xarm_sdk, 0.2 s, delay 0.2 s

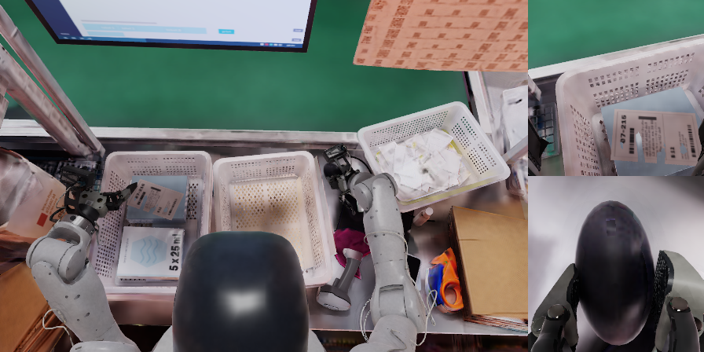R 598 -268 47, 54 28 -79, 49 -87 2, 55. L 460 357 307, 93 -24 -26, -25 -97 0, 121. Camera 42 -32 1259, 41 0 -91, 3 -100 1
right.set_servo_cartesian([598.1, -267.7, 46.9, 178.7, -37.7, 29.8])
right.set_gripper_position(388)
left.set_servo_cartesian([459.7, 357.4, 306.7, 179.8, -74.7, -14.1])
left.set_gripper_position(850)

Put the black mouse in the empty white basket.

right.set_servo_cartesian([592.1, -268.2, 137.5, 180.8, -39.7, 37.2])
right.set_gripper_position(104)
